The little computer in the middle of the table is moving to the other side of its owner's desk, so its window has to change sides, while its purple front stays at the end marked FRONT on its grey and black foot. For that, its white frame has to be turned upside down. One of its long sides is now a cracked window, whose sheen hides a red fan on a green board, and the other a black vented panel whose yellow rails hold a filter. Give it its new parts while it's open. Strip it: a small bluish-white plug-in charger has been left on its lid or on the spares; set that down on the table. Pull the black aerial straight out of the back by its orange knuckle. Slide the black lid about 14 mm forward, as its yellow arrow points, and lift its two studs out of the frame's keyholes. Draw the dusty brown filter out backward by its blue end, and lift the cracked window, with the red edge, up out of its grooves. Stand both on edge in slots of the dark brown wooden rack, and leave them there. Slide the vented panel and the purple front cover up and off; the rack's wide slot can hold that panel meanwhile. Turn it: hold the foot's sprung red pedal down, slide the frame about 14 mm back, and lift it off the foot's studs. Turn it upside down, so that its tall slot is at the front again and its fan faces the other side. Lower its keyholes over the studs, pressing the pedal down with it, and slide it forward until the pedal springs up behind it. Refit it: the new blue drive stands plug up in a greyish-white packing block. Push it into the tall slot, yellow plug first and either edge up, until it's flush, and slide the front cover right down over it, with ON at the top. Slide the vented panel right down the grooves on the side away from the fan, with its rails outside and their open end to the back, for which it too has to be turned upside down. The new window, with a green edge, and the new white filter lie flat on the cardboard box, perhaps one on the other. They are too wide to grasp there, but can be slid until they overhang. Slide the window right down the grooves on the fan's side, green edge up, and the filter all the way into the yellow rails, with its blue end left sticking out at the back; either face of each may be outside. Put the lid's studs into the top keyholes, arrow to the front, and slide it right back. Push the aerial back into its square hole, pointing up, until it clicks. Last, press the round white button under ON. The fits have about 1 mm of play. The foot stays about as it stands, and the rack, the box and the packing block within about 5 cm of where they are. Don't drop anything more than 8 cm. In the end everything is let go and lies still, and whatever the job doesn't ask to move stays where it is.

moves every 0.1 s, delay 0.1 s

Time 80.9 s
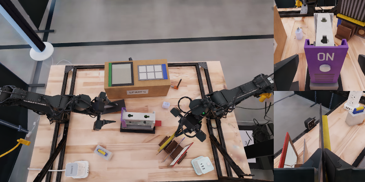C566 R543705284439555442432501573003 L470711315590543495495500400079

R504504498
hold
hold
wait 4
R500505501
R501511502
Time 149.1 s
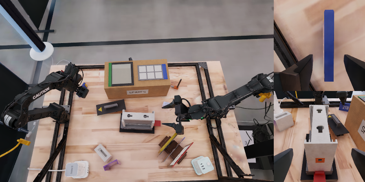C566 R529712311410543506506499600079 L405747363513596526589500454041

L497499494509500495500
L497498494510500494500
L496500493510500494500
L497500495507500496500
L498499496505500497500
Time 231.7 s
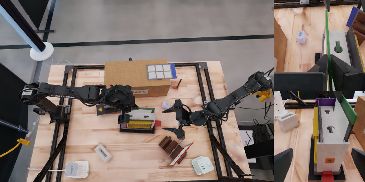C566 R529712305410542505506500600079 L498706320576565496495500400003

L501514500
L501512500
L500510500
L500507500
L500507500
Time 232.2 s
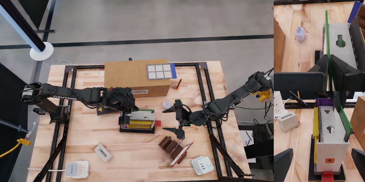C566 R529712305410542505506500600079 L498712320576565496495500400003

L500506500
L500505500
L501505500
L501505500
L500504500
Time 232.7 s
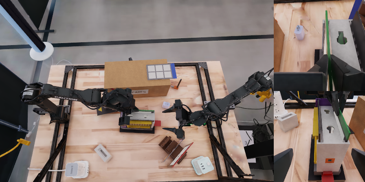C566 R529712305410542505506500600079 L498715320576565496495500400003

hold
hold
hold
R502501506503501498460 L501501500500500499498
R504502511507503496460 L501500500
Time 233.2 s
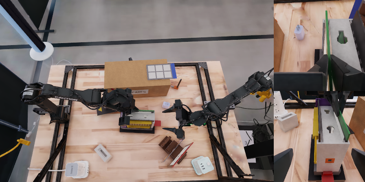C566 R529712306410543506506499600073 L498715320577564496495500400003

R506501512509504496463 L501500500500501500522
R506500512509504496482 L501500500500501500522
R506500513508503496493 L501500500500500500516
R506501513509503496500 L500502500
R505501512509504496500
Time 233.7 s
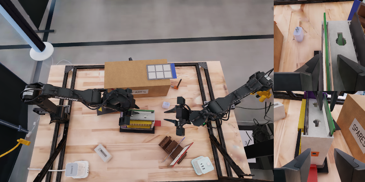C566 R532713312414547517511484598030 L499715319577563495494500400023

R505500512509504496500
R506501513509504496500 L497495500
R506501513509503495500 L495490500
R506501513509504496500 L494487501
R505501512509504496500 L494488501
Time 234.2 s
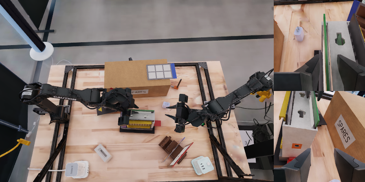C566 R535714319419550530515468593030 L498712319577564495494500400023

R506501512509504496500 L494488500
R506501513509503495500 L494488500
R506501513509503495500 L493489500500500499521
R506501512509504496500 L492490500500500499521
R505501512509504496500 L490493497500500499512
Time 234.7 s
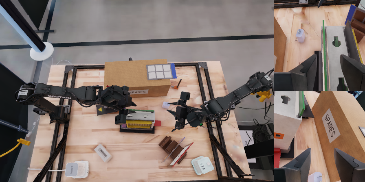C566 R538714326425549544518450585030 L494706319578563495494500400042

R506501513509504495500 L488497495500500499500
R506501513509504496500 L488498494499500498500
R506501512509504496500 L488499494499500497500
R506501513509503496500 L488499494
R506501513509503495500 L488500494500500498500
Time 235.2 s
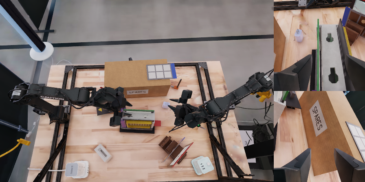C566 R541715332432546556519437575030 L489704316580560495494500400043

R506502513509504495500 L488498494500500497500
R506501512509504496500 L488499494
R506501512509504496500 L488499494499500498500
R506501513510504495500 L488500494499499497500
R506501513509504495500 L488501494
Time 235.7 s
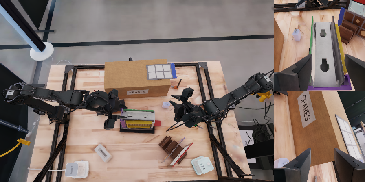C566 R544715338438542567519426564030 L483704313582557495494499400043

R507502513509504495500 L488500494500500497500
R506502512509503496500 L488500494
R506502512509503495500 L488501494500500498500
R506501512509504495500 L488500494499500497500
R506501513509504496500 L488501494
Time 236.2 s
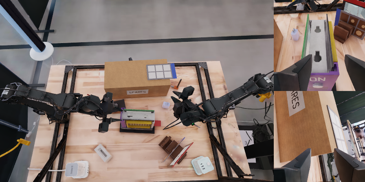C566 R547716345445535576516415550030 L478704310585553495494500400043

R506501513509504496500 L488501494500500498500
R506501512509504495500 L488501494500500498500
R507501512509504495500 L488503494499500498500
R506501512509503495500 L489502494499500497500
R506501513509503496500 L489503494
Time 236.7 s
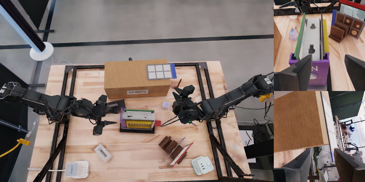C566 R550717352453525585512407534030 L471704306587549494494499400043

R506500512509504496500 L489503494500499498500
R506500511508504496500 L489503495500499498500
R505500510507503497500 L491503495500500498500
R504501508506502497500 L493502496
R504500507506502497500 L493502496499500498500
